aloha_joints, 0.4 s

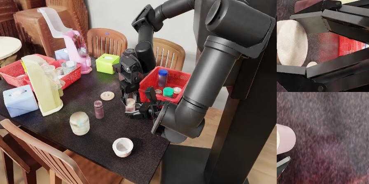R joints 116 -156 -76 -111 -158 -51 -71, 323 -21 88, 1 -1 -100, -73 -68 0, 51. L joints 155 156 78 -77 38 -30 61, 323 -19 32, 91 -29 -30, -30 -95 -1, 73. Camera 169 759 700, 12 -81 -57, -99 -14 0
[2.700, 2.729, 1.353, -1.350, 0.670, -0.527, 1.072, 0.68, 2.024, -2.720, -1.324, -1.945, -2.762, -0.889, -1.238, 0.48]

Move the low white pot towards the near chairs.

[2.710, 2.611, 1.303, -1.546, 0.612, -0.482, 1.166, 0.75, 1.992, -2.707, -1.337, -2.001, -2.761, -0.916, -1.281, 0.36]
